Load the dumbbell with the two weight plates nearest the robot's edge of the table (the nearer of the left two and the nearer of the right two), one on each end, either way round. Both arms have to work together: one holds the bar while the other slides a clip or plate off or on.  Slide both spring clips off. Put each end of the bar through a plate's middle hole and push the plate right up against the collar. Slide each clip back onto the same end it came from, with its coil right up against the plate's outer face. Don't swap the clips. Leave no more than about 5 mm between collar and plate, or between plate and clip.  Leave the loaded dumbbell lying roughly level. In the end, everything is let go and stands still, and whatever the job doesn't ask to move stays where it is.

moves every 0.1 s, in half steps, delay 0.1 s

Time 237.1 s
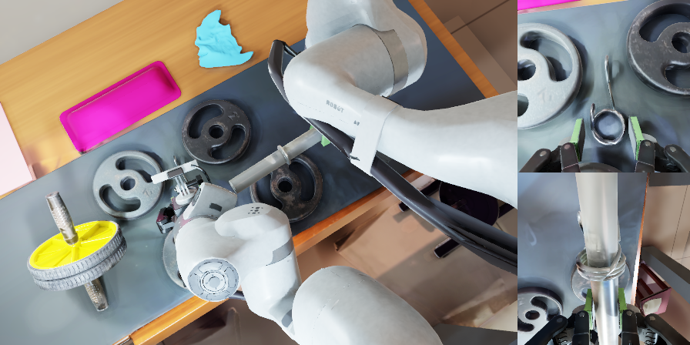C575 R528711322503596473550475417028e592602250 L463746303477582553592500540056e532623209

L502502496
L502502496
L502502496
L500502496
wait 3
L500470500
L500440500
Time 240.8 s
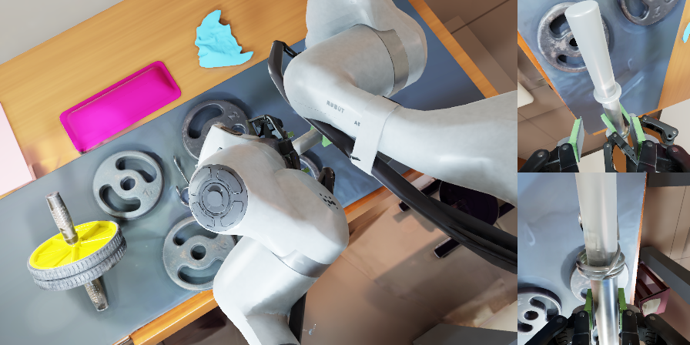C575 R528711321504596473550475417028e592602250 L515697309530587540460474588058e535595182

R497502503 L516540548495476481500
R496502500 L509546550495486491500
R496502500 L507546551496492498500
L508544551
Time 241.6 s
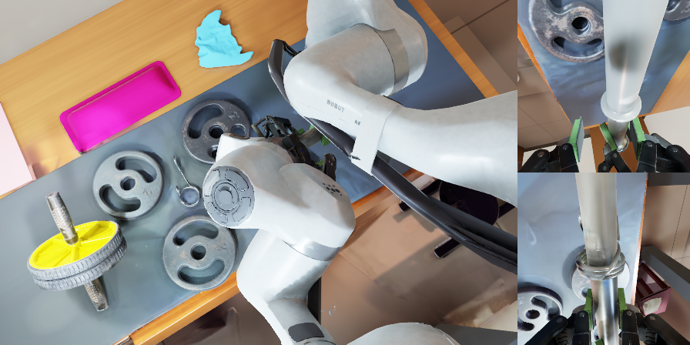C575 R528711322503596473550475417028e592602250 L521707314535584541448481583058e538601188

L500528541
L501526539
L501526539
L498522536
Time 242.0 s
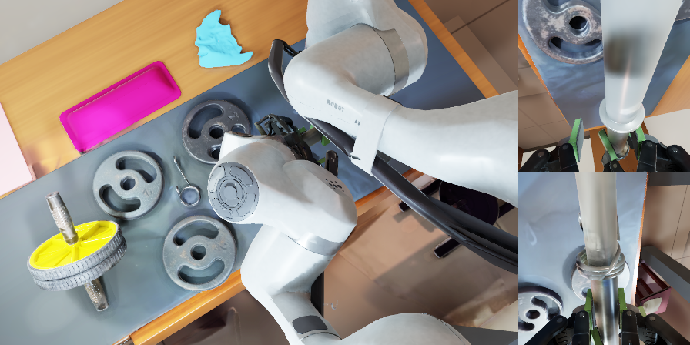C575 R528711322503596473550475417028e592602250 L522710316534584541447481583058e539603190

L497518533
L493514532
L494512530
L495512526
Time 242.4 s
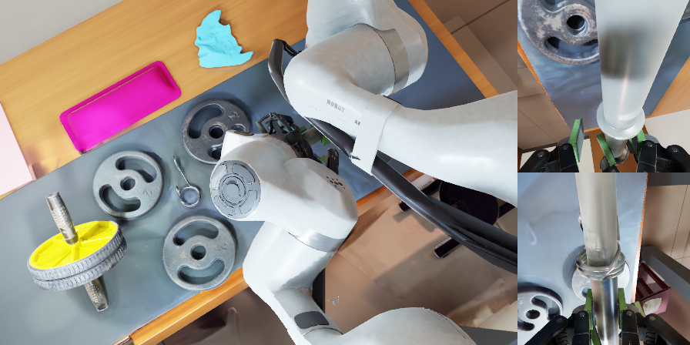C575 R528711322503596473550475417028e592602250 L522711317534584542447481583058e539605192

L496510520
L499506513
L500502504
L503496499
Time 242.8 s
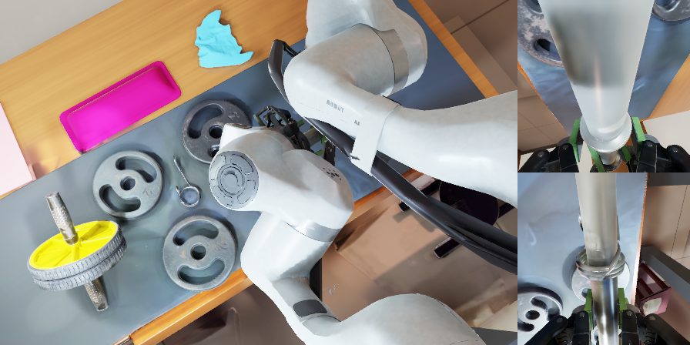C575 R528711322503596473550475417028e592602250 L522713321534585541447481583058e540608194

L502494496
L502492494
L501494494
L501494494
L501494494
L501494494
L501494494
L502494494
L502494494
L503496493
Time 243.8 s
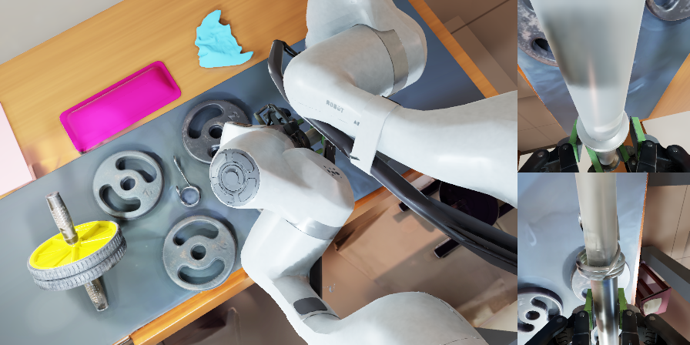C575 R528711322503596473550475417028e592602250 L522713321534585542447480582058e540608195

L501498492
L501500492
L501502494
L502502496
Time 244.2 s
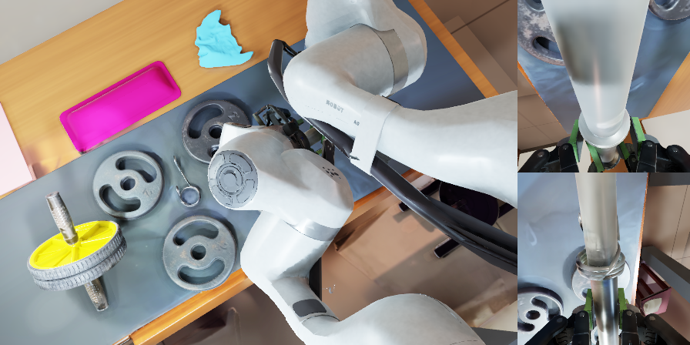C575 R528711322503596473550475417028e592602250 L521712321534584542446481582058e540608194

hold
hold
hold
hold
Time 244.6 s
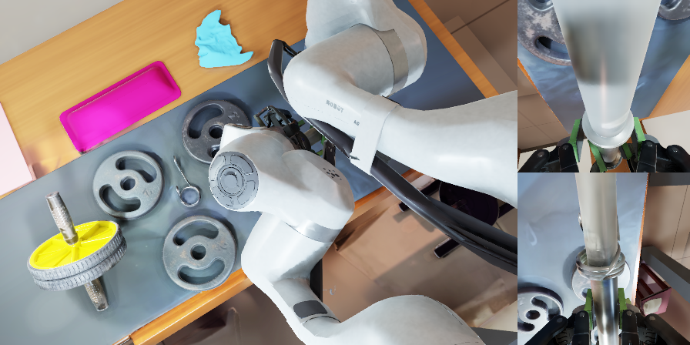C575 R528711322503596473550475417028e592602250 L522712320534584542446481582058e540607194

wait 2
L497500501502502501460
L497500501502502501460
L497500501502502501460
L497500501502502501460
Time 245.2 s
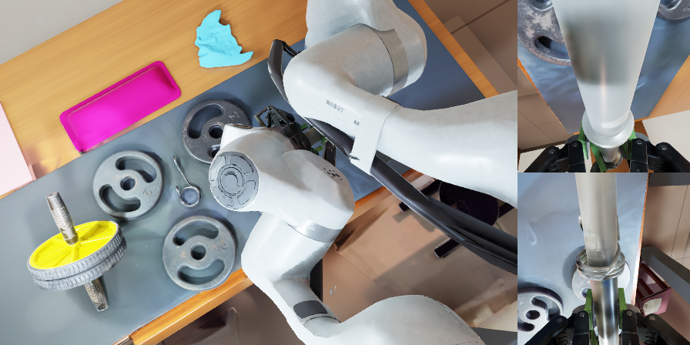C575 R528711322503596473550475417028e592602250 L522712320534584542447481582035e540607194

L500500500500500500472
L500500500500500500472
L500500500500500500472
hold
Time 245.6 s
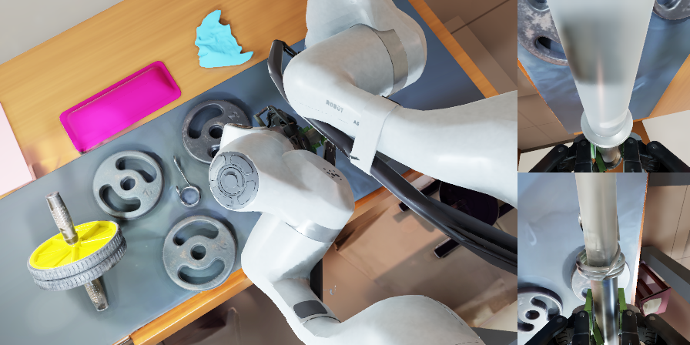C575 R528711322503596473550475417028e592602250 L522712320534584542447481582028e540607194

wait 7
R500500500500500500540
R500500500500500500540
R500500500500500500540
R501502498498500499534
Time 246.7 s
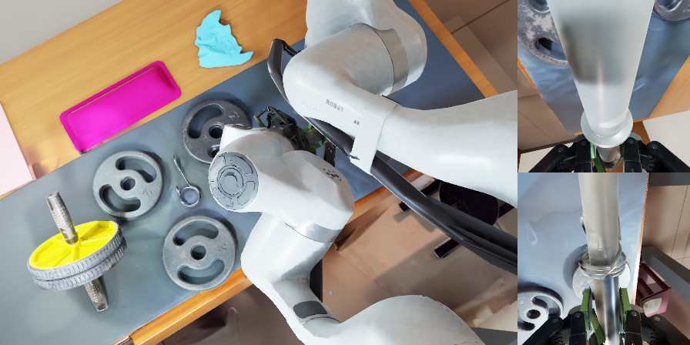C575 R527711322503596474550476417041e592602250 L522713320534584541447481583028e540607194

R505508493498500499522 L503492508
R506510492496500498510 L504488511
R506510492 L504488511
R506508492 L504488511
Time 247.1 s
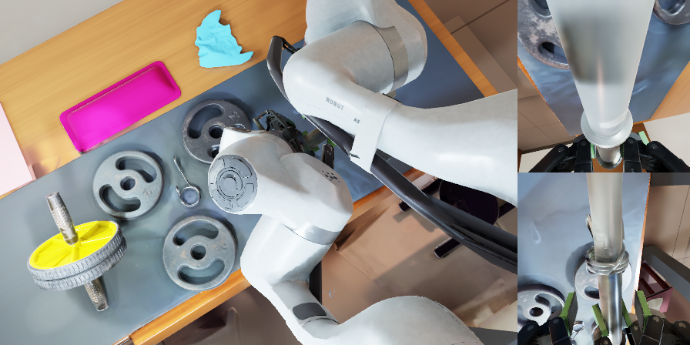C575 R527710323502596474550476417069e591602250 L521714319534585541447481583028e540607194

R505506493 L502490510
R504504495 L499494506
L498498504
hold
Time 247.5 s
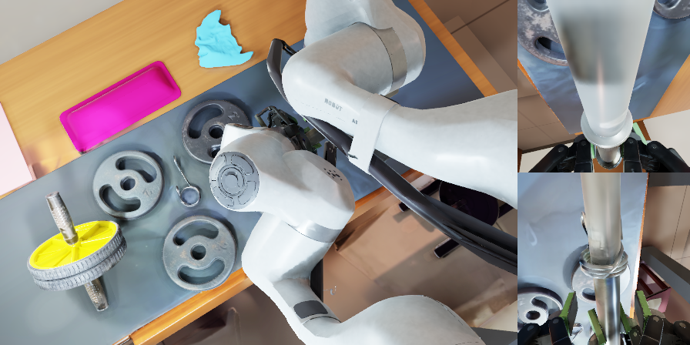C575 R528711322503596473550475417069e591602250 L522712320534584542447481583028e540607194

hold
R508480508500500504500
R514462517
R525452524498502521500 L497500501500500500490
R533446525493506536500 L497500501501502498490
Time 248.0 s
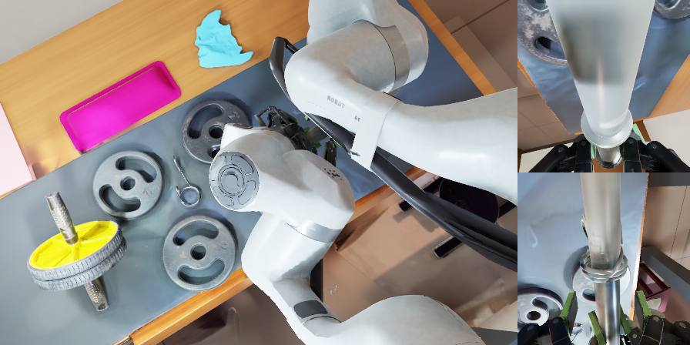C575 R529710323502596473550475417069e592602250 L522712320534584542447481583028e540607194

R540452524490508548500
R548462520491510553500
R549474517492510553500
R544482510492510553500 L506500501
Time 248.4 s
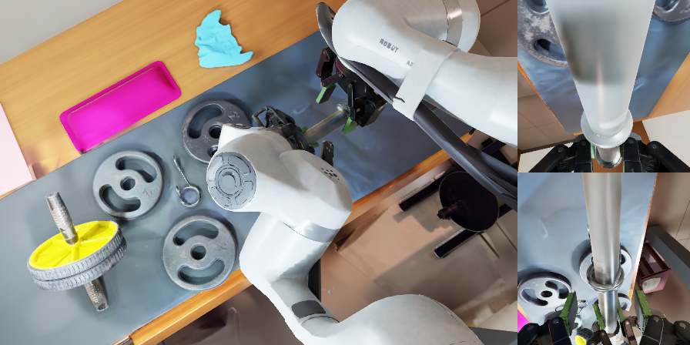C575 R534705328480592467553481417069e600598253 L521712320534584542447481582028e540607194

R540492508491508553500 L507500499
R538496512489508550500 L504500500
R536502513488506547500
R533502510489504541500
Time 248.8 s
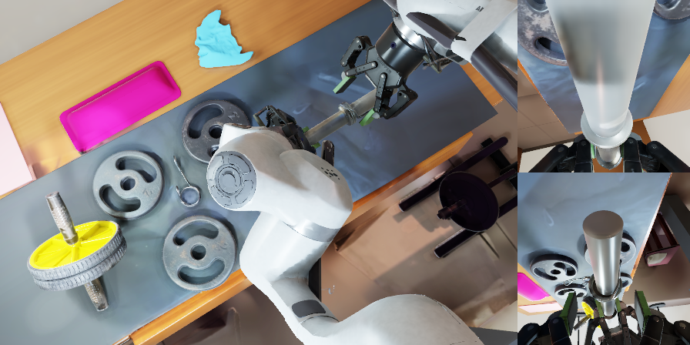C575 R540704331454581463553491416069e607595256 L522712320535584541447481583028e540607194

R527502509489502535500
R515504506493502521500
R508508506495500517500
R505510504496500515500
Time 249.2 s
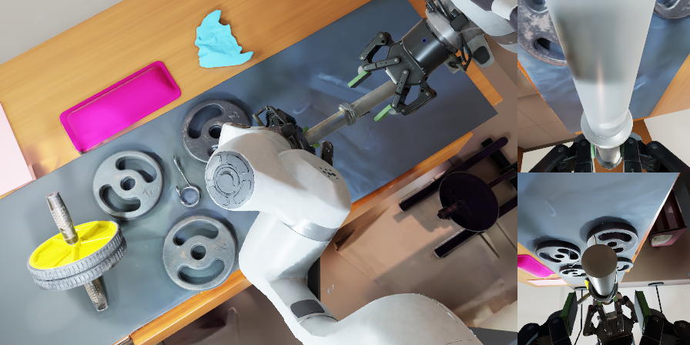C575 R545704333440569460552496415069e611596260 L522712320535584541448481583028e539607195

R505512504493500517500
R512512507493500517500
R515514511492500518500
R513512510494500515500
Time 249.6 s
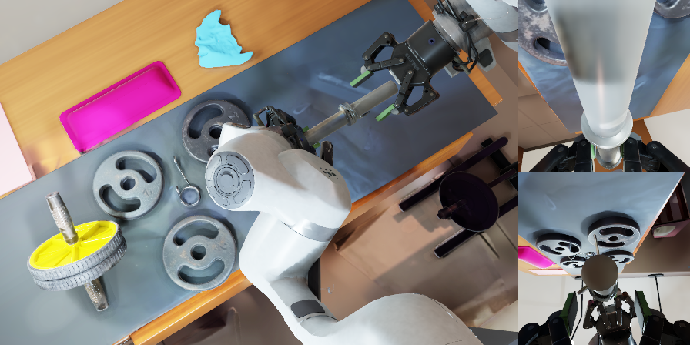C575 R546704334434563459552499415069e612597263 L522712320535584542448481583028e539607195

R507510509496500509500
R499506506
R493504506
R492502503
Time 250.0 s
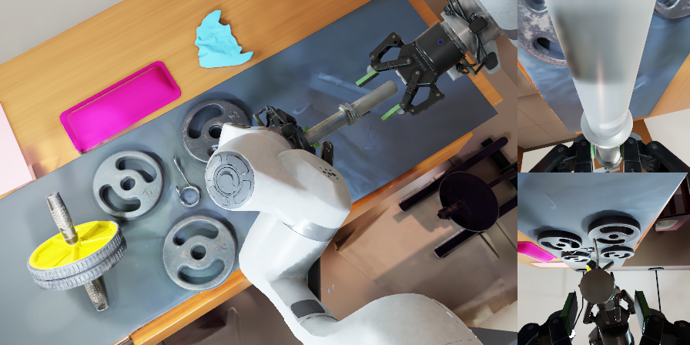C575 R548705334430558458552500415069e612599265 L522712320535584542448481583028e539607195

R494502504
R498504506
R499504506
R500504504
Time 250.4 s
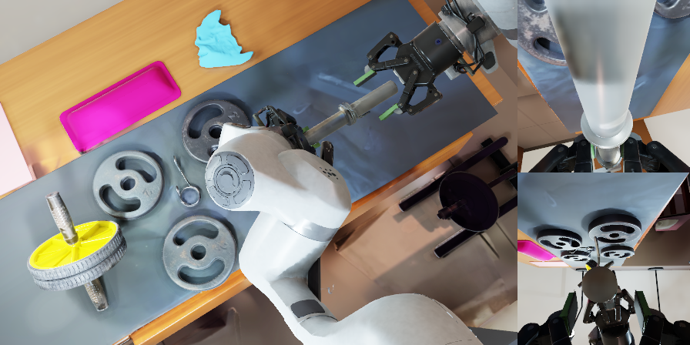C575 R547705334430558458552501415069e612599265 L522712320535584542448481583028e539607195

R501502503
hold
hold
hold
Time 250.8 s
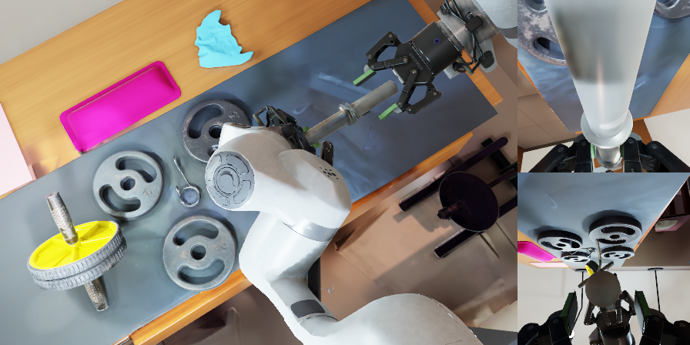C575 R547706335431558457553500415069e612599266 L522712320535584542448481583028e539607195

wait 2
R490502493499500497486
R479504489498500499486
R477506488498500499486
R475508487
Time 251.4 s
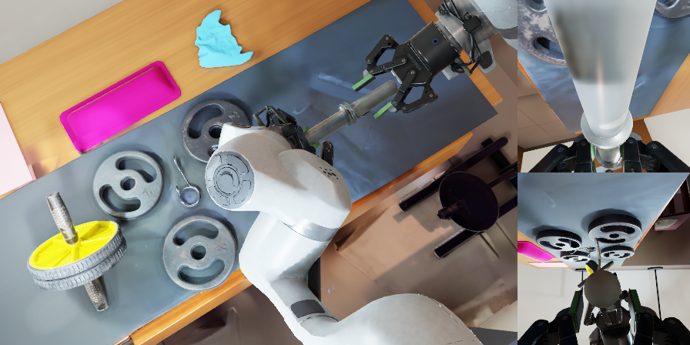C575 R546706334431558457553500415056e612599266 L522712320535584542448481583028e539607194

R478510491
R479514493
R482514497
R482518497
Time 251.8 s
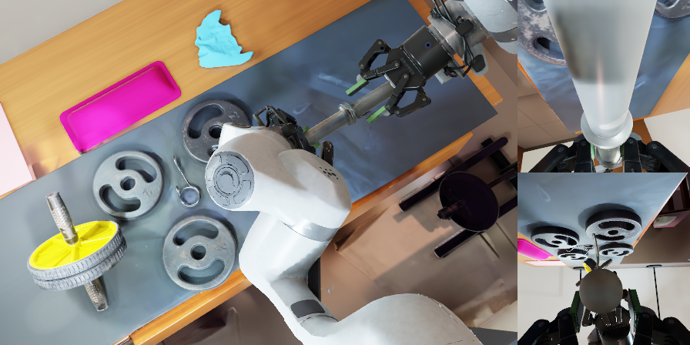C575 R543706332431556455554499416055e611600266 L522712320535584542448481583028e539607194

R482520497
R482520497503504497500
R486518498504504495500
R489516500504504495500
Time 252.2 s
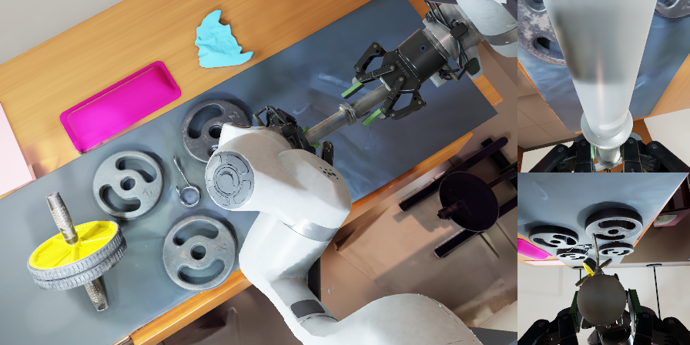C575 R541707331430556455554498416055e610600266 L522712320535584542448481583028e539607194

R493514501504504495500
R495512502503504497500
R495510502503504497500
R496510500503504497500
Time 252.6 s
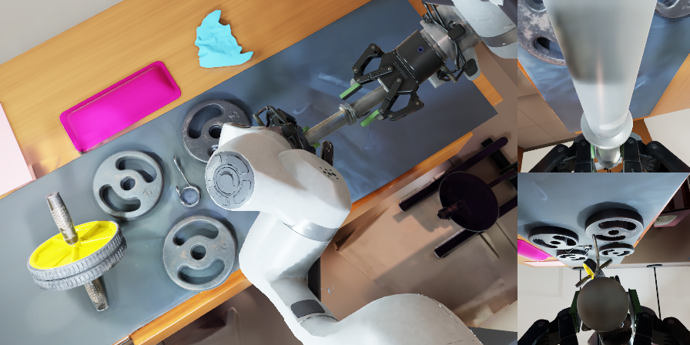C575 R541707331431556455553498416055e610600266 L522712320535584542448481583028e539607194

R496510498
R499508497
R502504496
R505502498
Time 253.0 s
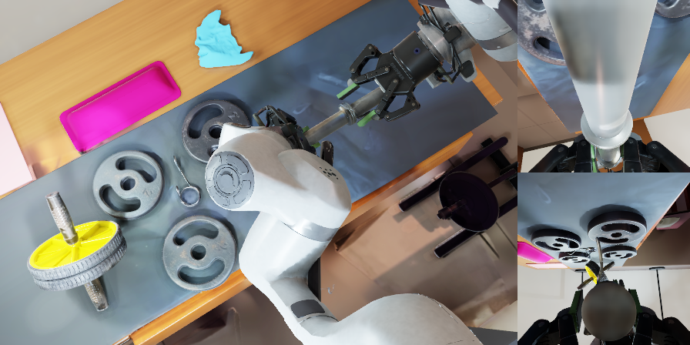C575 R540709331431558457552499415055e609600266 L522712320535584542448481583028e539607194

R505498498
R504496500
R503496499
R501496498
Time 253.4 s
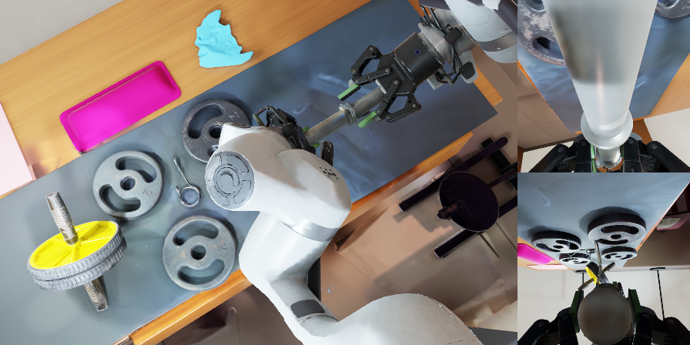C575 R540709332431558457552498415055e609600266 L522712320535584542448481583028e539607194

R499496497
R499496497
R499496497
R501496498
R501496498
R501496498
R501496498
R501496498
R501496498
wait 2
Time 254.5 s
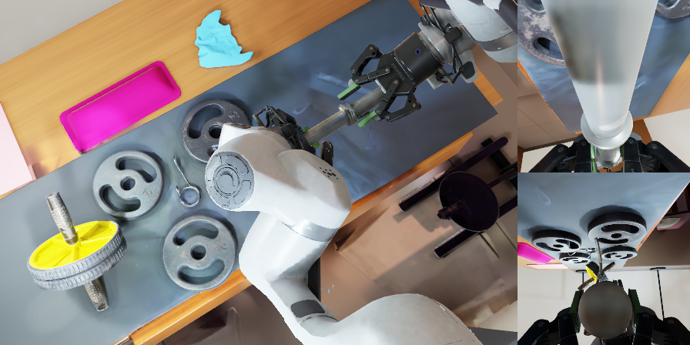C575 R540709331431558457552499415055e609600266 L522712320535584542448481583028e539607194

R501500498500498500460
R501502498500498500460
R503502499502498501460
R501502498502498501460
